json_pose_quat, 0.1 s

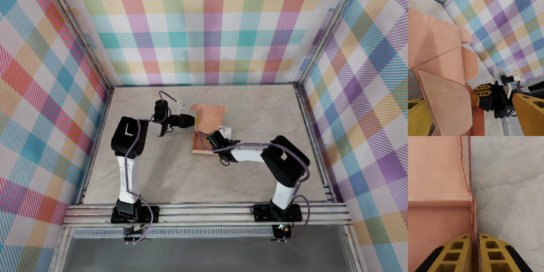R 331 -85 36, 65 -1 -76, -5 -100 -3, 6. L 415 36 115, 2 -99 -10, -57 -10 82, 89. Camera -162 0 963, 50 0 -86, -1 -100 -1
{"right": {"position": [0.331, -0.085, 0.036], "rotation": [0.006, -0.937, 0.031, -0.348], "gripper": 0.006}, "left": {"position": [0.415, 0.036, 0.115], "rotation": [0.636, 0.711, -0.216, 0.206], "gripper": 0.089}}

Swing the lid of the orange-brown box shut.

{"right": {"position": [0.333, -0.084, 0.038], "rotation": [0.007, -0.937, 0.031, -0.348], "gripper": 0.000}, "left": {"position": [0.397, 0.036, 0.111], "rotation": [0.618, 0.677, -0.286, 0.278], "gripper": 0.090}}
